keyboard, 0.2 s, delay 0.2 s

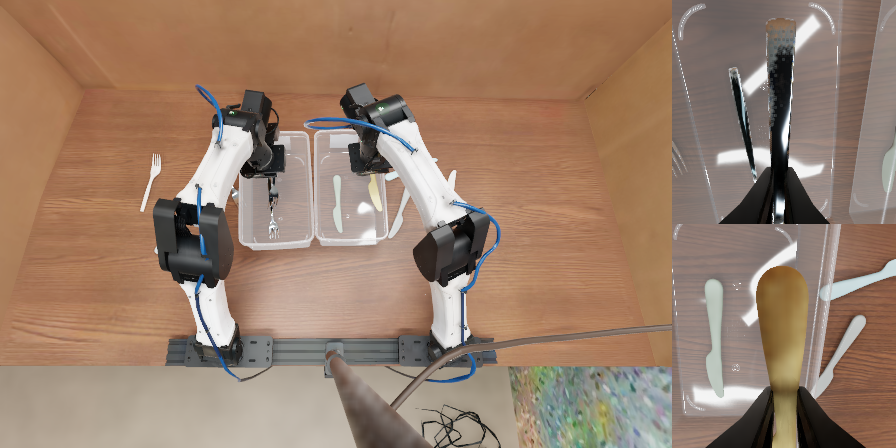R 117 728 386, 11 98 14, 99 -13 11, 15. L -124 785 399, 16 98 11, 99 -16 1, 7. Camera 899, 4 95 32, 100 -4 0

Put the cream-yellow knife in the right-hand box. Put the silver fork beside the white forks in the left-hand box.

R> a1 f19 s2 k1 e1 l1 x15 L> d3 f13 s1 x7
